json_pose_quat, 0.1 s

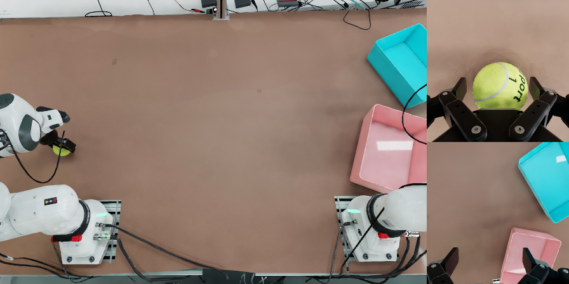R 552 -536 445, -8 1 -100, -20 -98 1, 88. L 282 668 20, -10 3 -99, -27 -96 0, 88. Camera -49 28 1024, 33 2 -95, -1 -100 -2
{"right": {"position": [0.552, -0.536, 0.445], "rotation": [0.000, -0.994, 0.103, 0.040], "gripper": 0.088}, "left": {"position": [0.282, 0.668, 0.020], "rotation": [0.008, -0.990, 0.134, 0.052], "gripper": 0.088}}

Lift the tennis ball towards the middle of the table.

{"left": {"position": [0.280, 0.665, 0.023], "rotation": [0.007, -0.990, 0.134, 0.052], "gripper": 0.085}}
